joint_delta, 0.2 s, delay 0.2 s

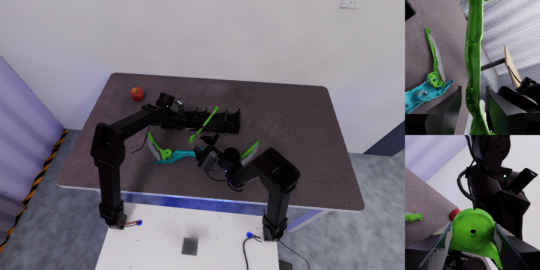R joints 40 105 32 81 -16 -48, 308 21 192, 53 84 12, 50 -43 75, 45. L joints -19 115 87 -23 70 -13, 371 2 198, -12 -96 -26, -49 -17 86, 29. Camera -180 -47 941, 57 4 -82, 7 -100 0

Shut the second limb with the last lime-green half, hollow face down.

R472412473345494499487 L562492538297523661501
